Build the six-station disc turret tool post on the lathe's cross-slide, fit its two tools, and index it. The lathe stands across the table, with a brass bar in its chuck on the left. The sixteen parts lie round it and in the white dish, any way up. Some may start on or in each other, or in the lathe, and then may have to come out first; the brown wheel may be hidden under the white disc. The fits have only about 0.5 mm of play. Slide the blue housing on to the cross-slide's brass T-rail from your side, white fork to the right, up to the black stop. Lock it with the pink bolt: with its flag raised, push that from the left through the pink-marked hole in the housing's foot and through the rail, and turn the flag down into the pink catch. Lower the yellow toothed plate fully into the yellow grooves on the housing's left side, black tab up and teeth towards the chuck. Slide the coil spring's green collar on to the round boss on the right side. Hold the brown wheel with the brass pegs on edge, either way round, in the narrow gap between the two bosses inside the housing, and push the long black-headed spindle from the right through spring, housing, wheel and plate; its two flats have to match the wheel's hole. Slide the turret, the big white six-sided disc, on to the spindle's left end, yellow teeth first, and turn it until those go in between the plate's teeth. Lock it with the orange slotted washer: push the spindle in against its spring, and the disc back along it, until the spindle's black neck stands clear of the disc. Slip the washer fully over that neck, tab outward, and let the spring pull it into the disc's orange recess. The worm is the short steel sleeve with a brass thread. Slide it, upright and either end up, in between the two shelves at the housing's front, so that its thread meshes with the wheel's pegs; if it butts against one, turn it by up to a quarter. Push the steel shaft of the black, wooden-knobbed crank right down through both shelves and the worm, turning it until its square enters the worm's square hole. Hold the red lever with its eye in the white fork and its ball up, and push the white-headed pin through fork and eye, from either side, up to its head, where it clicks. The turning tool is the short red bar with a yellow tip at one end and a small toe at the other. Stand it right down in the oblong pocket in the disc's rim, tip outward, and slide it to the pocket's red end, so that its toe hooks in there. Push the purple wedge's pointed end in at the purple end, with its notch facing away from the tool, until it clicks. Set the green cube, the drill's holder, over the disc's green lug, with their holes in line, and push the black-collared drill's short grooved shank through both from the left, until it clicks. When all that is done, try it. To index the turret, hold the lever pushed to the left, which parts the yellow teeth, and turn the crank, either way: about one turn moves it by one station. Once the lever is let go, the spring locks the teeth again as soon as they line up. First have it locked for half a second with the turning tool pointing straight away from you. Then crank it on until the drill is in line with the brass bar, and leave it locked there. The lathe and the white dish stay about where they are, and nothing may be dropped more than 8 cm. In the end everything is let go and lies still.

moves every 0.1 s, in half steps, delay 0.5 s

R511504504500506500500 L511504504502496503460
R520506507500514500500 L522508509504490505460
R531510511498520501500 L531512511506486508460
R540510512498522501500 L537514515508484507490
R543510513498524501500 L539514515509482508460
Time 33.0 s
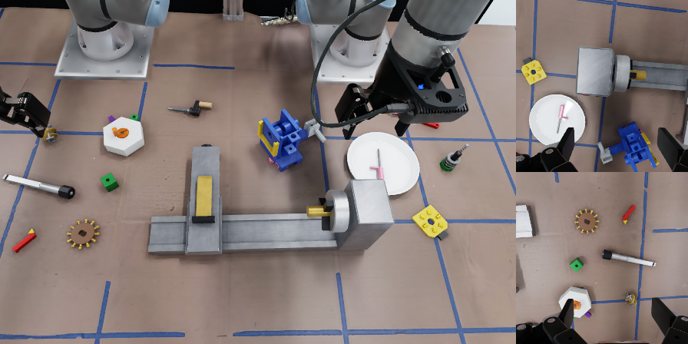C561 R404634339495599514400495502087 L552626335497600495401496488088

R544512514498526501500 L541514517509482508472
R544512514498526501500 L542514518507482510484
R544512514498526501500 L542514518507482510484
R544512514498526501500 L542514518507480510494
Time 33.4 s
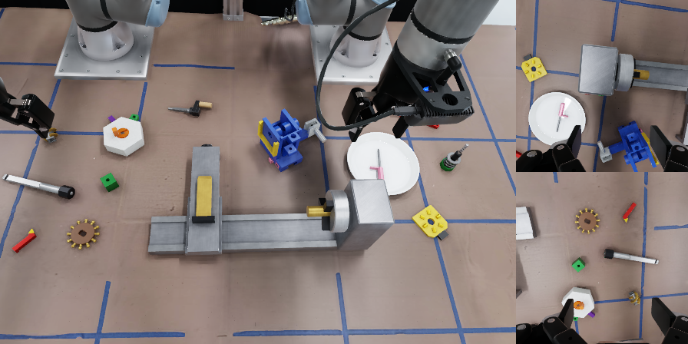C561 R406635340495599514400494508087 L555627336495600497401494484060

R547512515498526501500 L542514518507480510500
R547512515498526501500 L543514517509480508500
R547512515498526501500 L542514515509482508500
R545512516498526501500 L542514515509482508500
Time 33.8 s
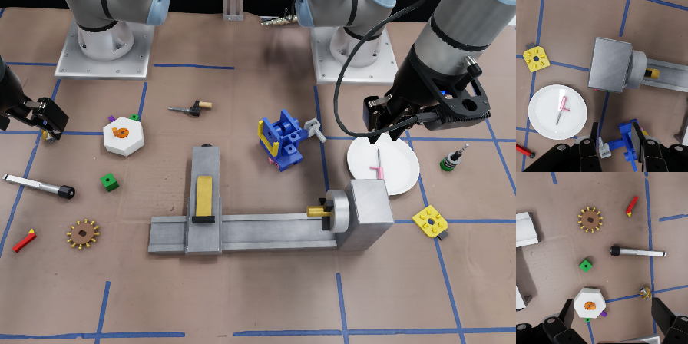C561 R411636342496599514402494518087 L560629338491600500403492476033

R545512516498528501500 L542514515509482508500
R545512516498528501500 L541516517507480510500
R544512514498526501500 L541514517507480510500
R544512514498526501500 L541514517507480510500
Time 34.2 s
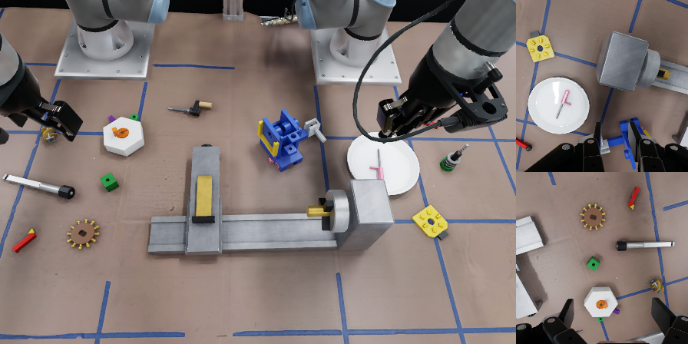C561 R417638343497599514405493529087 L565631340488599503406489468032

R544510514498526501500 L542514518507480510500
R545510513498526501500 L543514517509482508500
R545510513498526501500 L543514517509482508500
R547512515498526501500 L542516515509482508500
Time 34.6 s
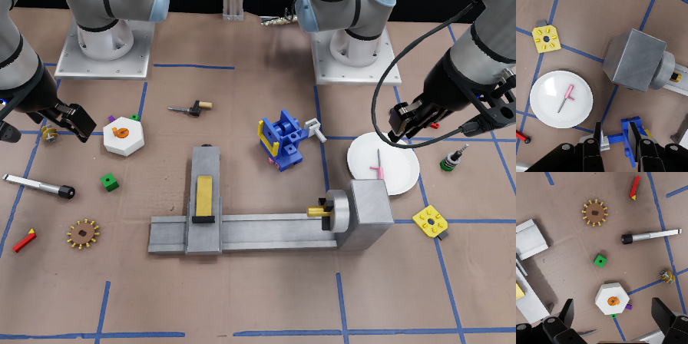C561 R422639345498599514409493540087 L570633342484599505409487461032

R545512516500528503500 L541516517507480510500
R545512516500528503500 L541518517507480510500
R545512516498526501500 L541518517507480510500
R545512516498526501500 L541518517507482510500
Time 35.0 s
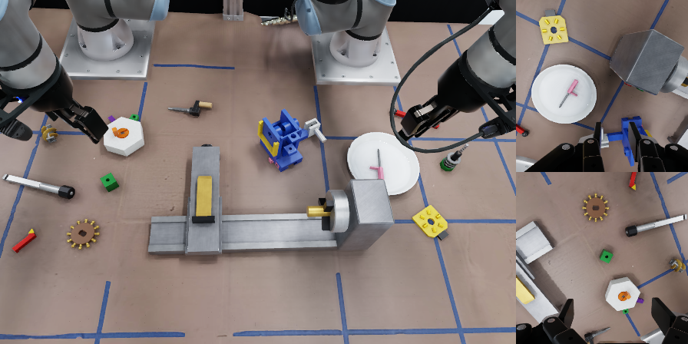C561 R427641347499599514414492550087 L575635344480598507413485453032

R545512516498526501500 L542518515509482508500
R545512516498526501500 L542518515510482510500
R544512514498526501500 L542518515510482510500
R544512514498526501500 L541520517510482510500
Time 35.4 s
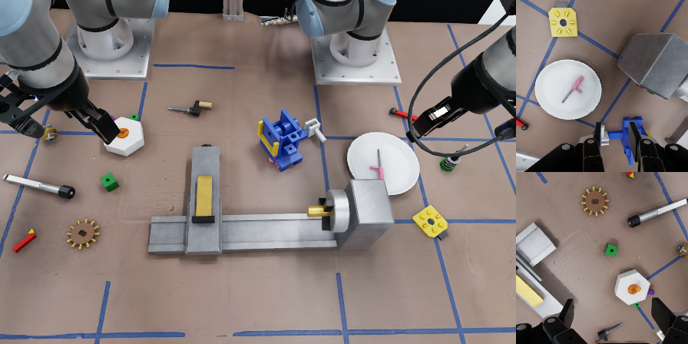C561 R432642348500599513420492559087 L580637346475597508418484446032

R545512513498526501500 L541520517507482510500
R547512515497528502500 L539522515507482510500
R544512514498526501500 L539522515507482510500
R545512516498528501500 L539522515509482508500
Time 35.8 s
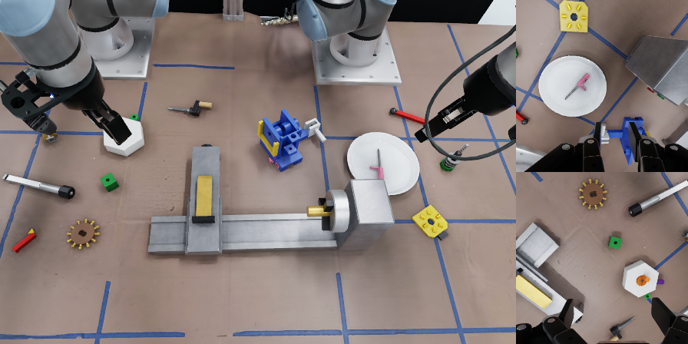C561 R438644350501599513427492568087 L585639348471595510423483439032

R545512516498526501500 L539522515509482508500
R545512516498526501500 L539522515509482508500
R544512514498526501500 L539522515509482508500
R544512514498526501500 L539524515507482510500
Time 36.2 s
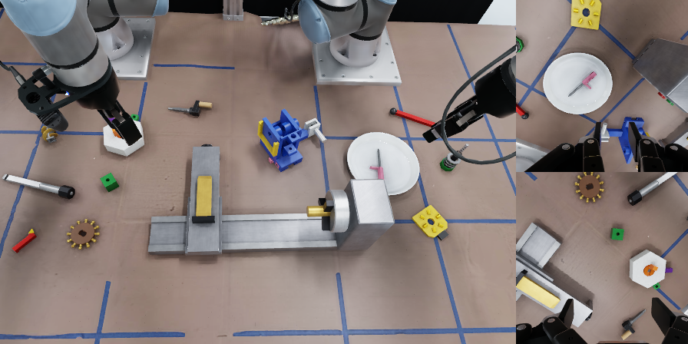C561 R443645352501599512435492576087 L590641349467594511428482433032

R544512514498526501500 L539524515507482510500
R547512515498528501500 L539524515507482510500
R545514516500526503500 L538524514509482508500
R545514516500526503500 L538524514509482508500
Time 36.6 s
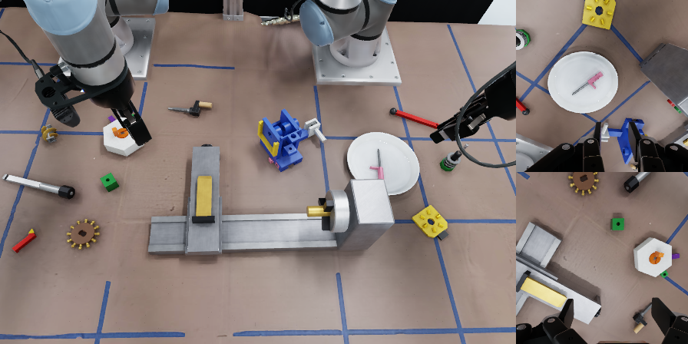C561 R448647354502599511444492583087 L595644351463592511434482427032

R545514516500526503500 L538526514509482508500
R544514514498526501500 L537526515508482507500
R544514514498526501500 L537526515506482508500
R544514514498528501500 L537528515506484508500
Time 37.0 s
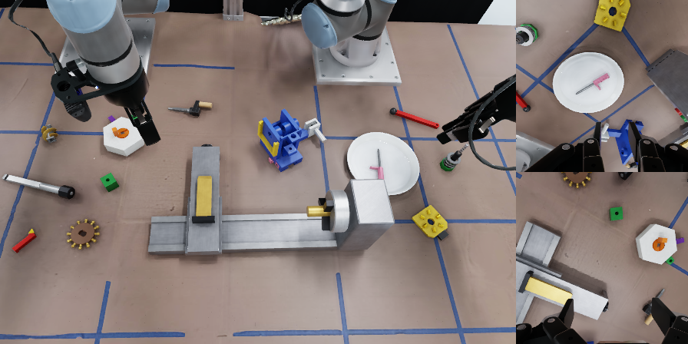C561 R453648355502599510454492588087 L599647353459590511440482422032

R547514515498528501500 L538528514506484508500
R547516515498528501500 L538528514507484510500
R545516516498526501500 L537528512509484508500
R545516516498526501500 L535528513509484508500
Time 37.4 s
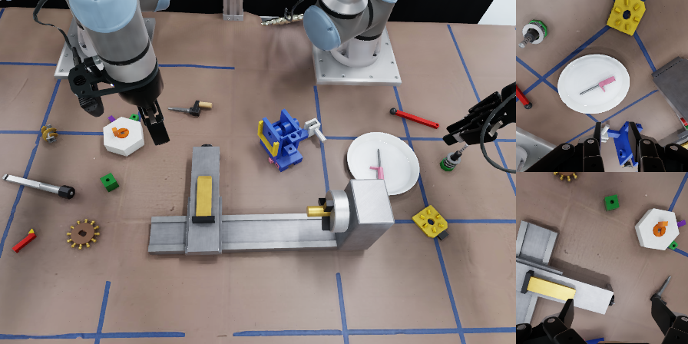C561 R458650357502600510464492593087 L604650355455589511447483417032

R545514516500526500500 L535528513508484507500
R545514516501526502500 L535530513506484508500
R544514514501526502500 L535530513506484508500
R544514514500526503500 L535530513506484508500
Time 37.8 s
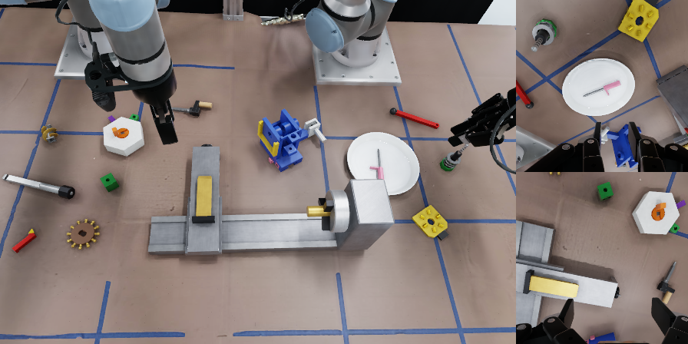C561 R464651359503600508475493597087 L608653356451587510453484413032

R545514513498526501500 L535530513506482508500
R545512513498528501500 L535530513508482507500
R544514514498526501500 L535528513508484507500
R544514514498526501500 L537528512508484507500
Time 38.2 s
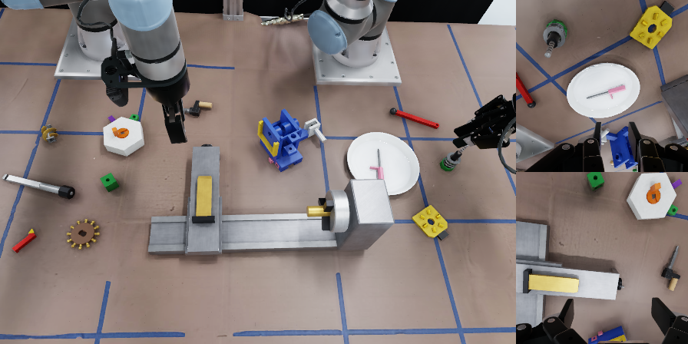C561 R469653361503600508486492599087 L613656358448585510459486410032

R545514516498526501500 L537530512506484508500
R545514516498526501500 L537530512507484510500
R545514516498526501500 L535530513507484510500
R545514516500528503500 L535530513507484510500
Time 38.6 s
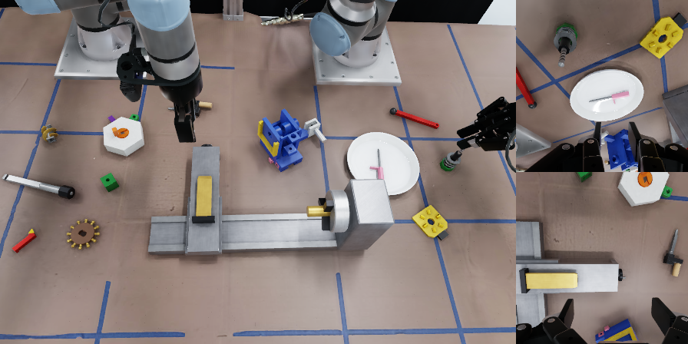C561 R474654362503600507497493600087 L617660359445583509466487407032

R544516514500528503500 L535530513508484507500
R544516514500528503500 L537528512508484507500
R545514513498526501500 L536528510508484507500
R545512513498526501500 L536528510506484508500
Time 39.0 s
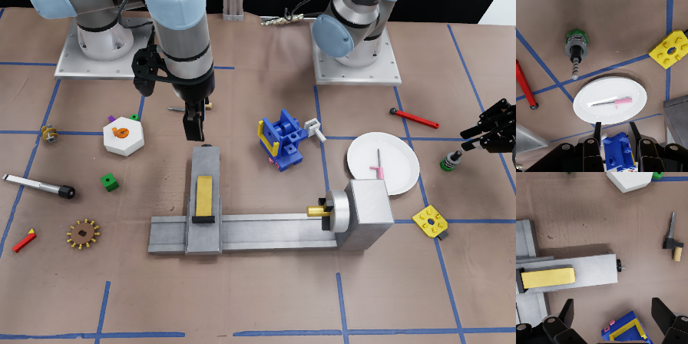C561 R480656364504600506508494599087 L621664361442581507473489404032

R545512513498526501500 L537528512506484508500
R545512513498526501500 L539528511506484508500
R544512514498526501500 L537528512506484508500
R544512514498526501500 L537528512508484507500
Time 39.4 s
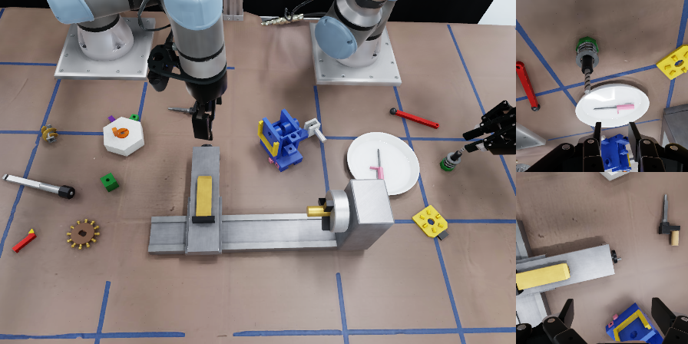C561 R485658366503600506520494598087 L625667363438579506479491403032

R544512514498526501500 L537530512508484507500
R545512513498526501500 L539530511508484507500
R544512511498526501500 L539528511506484508500
R545514513498526501500 L539528511506484508500
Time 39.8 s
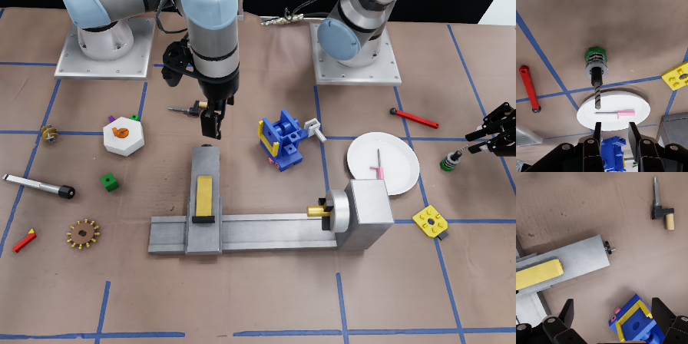C561 R490659367503600505530495595087 L630671364436576504486494401032

R545514513498528501500 L539528511506484508500
R545514513498528501500 L537528512506484508500
R544512514498526501500 L537528512508484507500
R544512514498526501500 L529522508506488505500
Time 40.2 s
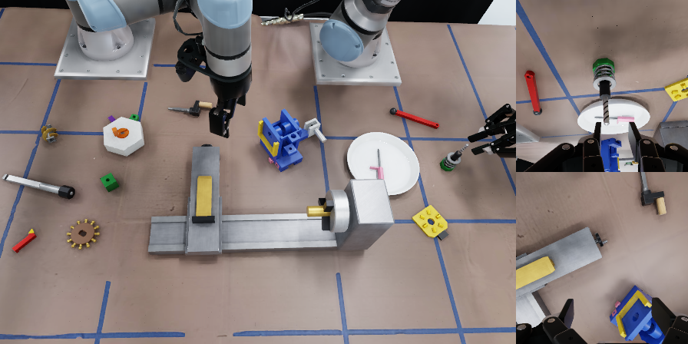C561 R495661369503600504541495591087 L634674366433574502493497400032

R544512514500526503500 L519514505502490503500
R545514513500528503500 L511508501501494502500
R545514513500526503500 L507504500
R545514513498526501500 L503502500
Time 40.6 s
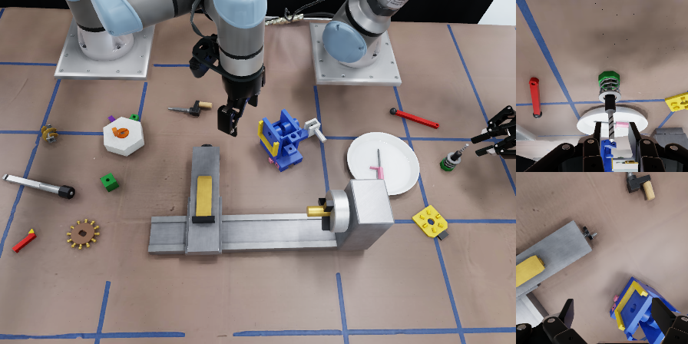C561 R500663371503600503551496586087 L638678367431572500499499400032

R545512513498526501500
R544512514498526501500
R544512514498526501500
R533510510498520501500
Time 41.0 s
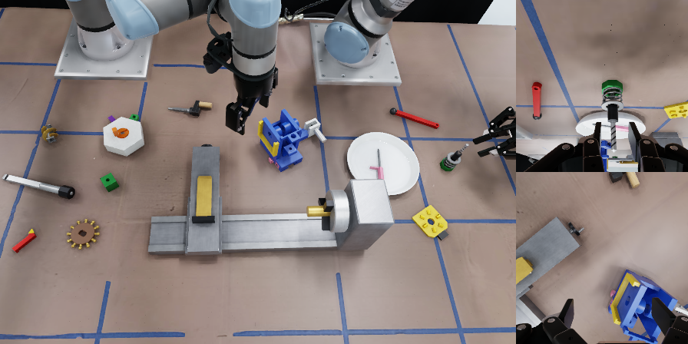C561 R506664373502600502560497580087 L640679368430571498503501400032

R532510508498518501500
R530508510498518501500
R530508510498518501500
R530508510498518501500
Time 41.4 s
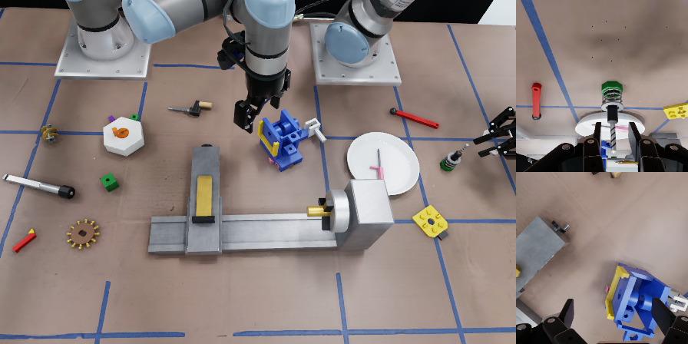C561 R511666374502600502569498572087 L641680368430571498504500400032

R529508508498516501500
R526508508498514501500
R522506506500512500500
R519506505500512500500
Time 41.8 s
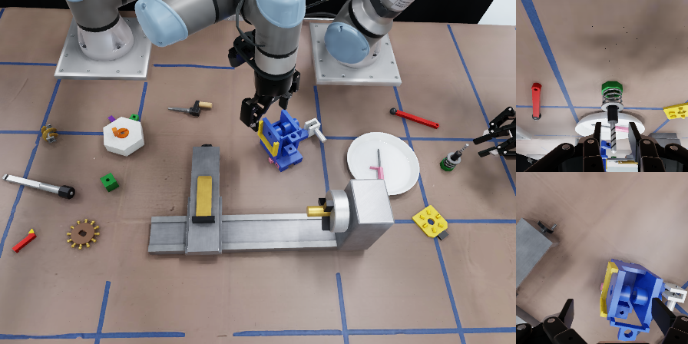C561 R514667375501600501575498567087 L641680368430571498504500400032

R518504504500510500500
R516504505500510500500
R516504505500508500500
R516504505500508500500
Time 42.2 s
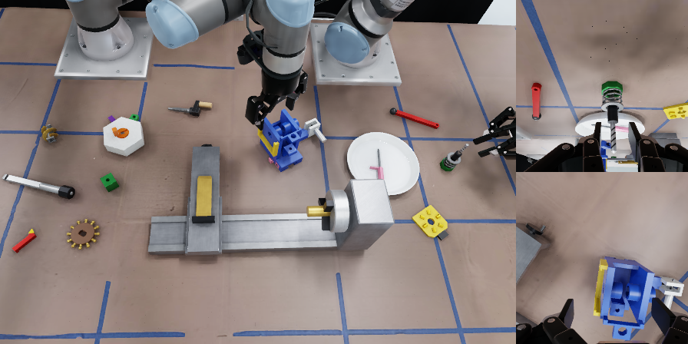C561 R518668377501600500579499562087 L641680368430571498504500400032

R515504503500508500500
R512504503498506501500
R512504503498506501500
R510504503
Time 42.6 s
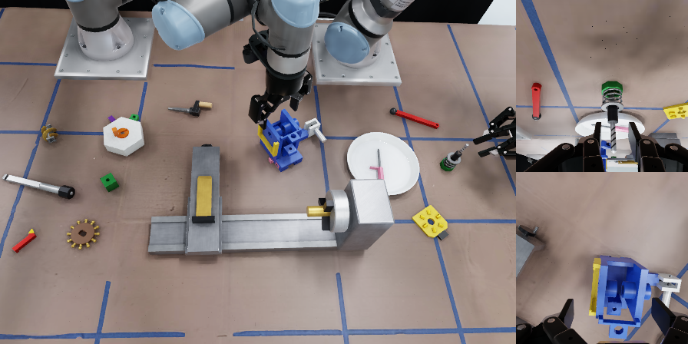C561 R519668377501600500581499558087 L641680368430571498504500400032

R510502503500506500500
R510502503
R510502503
R510502503500504500500
